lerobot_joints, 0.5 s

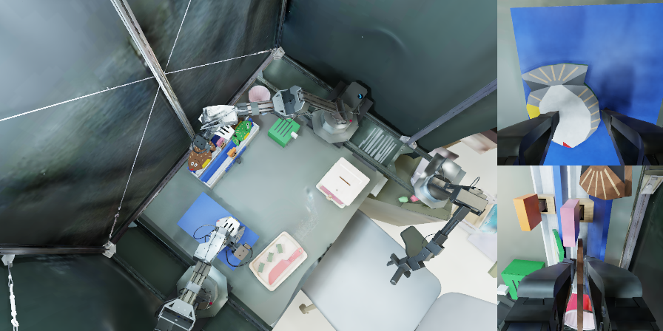R joints -42 40 -48 0 107 -41, 327 -94 164, -11 -14 -98, 99 1 -12, 7. L joints 15 -19 46 -1 57 104, 67 227 105, 1 -9 -100, 0 100 -9, 50. Camera -40 195 1511, 14 -17 -97, -78 -62 -1
{"right_j1.pos": -41.6, "right_j2.pos": 40.2, "right_j3.pos": -47.5, "right_j4.pos": 0.1, "right_j5.pos": 106.5, "right_j6.pos": -41.2, "right_grip.pos": 11, "left_j1.pos": 14.8, "left_j2.pos": -18.6, "left_j3.pos": 45.7, "left_j4.pos": -0.7, "left_j5.pos": 57.1, "left_j6.pos": 104.4, "left_grip.pos": 83}

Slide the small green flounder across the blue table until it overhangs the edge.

{"right_j1.pos": -41.7, "right_j2.pos": 40.0, "right_j3.pos": -47.6, "right_j4.pos": 0.1, "right_j5.pos": 106.5, "right_j6.pos": -41.2, "right_grip.pos": 0, "left_j1.pos": 13.4, "left_j2.pos": -14.5, "left_j3.pos": 42.2, "left_j4.pos": -0.8, "left_j5.pos": 56.6, "left_j6.pos": 102.8, "left_grip.pos": 84}
